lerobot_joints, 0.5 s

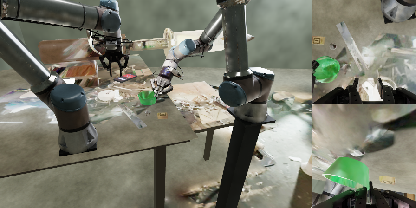R joints 110 -73 126 -105 -42 -152, 194 23 367, -65 56 -52, -52 -82 -24, 6. L joints 28 -117 132 -104 -91 -51, 252 211 486, -1 0 -100, 18 98 0, 42. Camera -734 266 876, 84 -22 -50, -25 -97 0
{"right_j1.pos": 110.1, "right_j2.pos": -73.0, "right_j3.pos": 126.1, "right_j4.pos": -104.7, "right_j5.pos": -41.9, "right_j6.pos": -152.3, "right_grip.pos": 7, "left_j1.pos": 28.5, "left_j2.pos": -116.7, "left_j3.pos": 131.6, "left_j4.pos": -104.3, "left_j5.pos": -90.5, "left_j6.pos": -50.6, "left_grip.pos": 48}

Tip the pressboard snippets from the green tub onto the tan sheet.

{"right_j1.pos": 110.4, "right_j2.pos": -70.2, "right_j3.pos": 126.7, "right_j4.pos": -108.1, "right_j5.pos": -41.8, "right_j6.pos": -152.4, "right_grip.pos": 39, "left_j1.pos": 28.5, "left_j2.pos": -116.7, "left_j3.pos": 131.6, "left_j4.pos": -104.3, "left_j5.pos": -90.5, "left_j6.pos": -50.6, "left_grip.pos": 48}
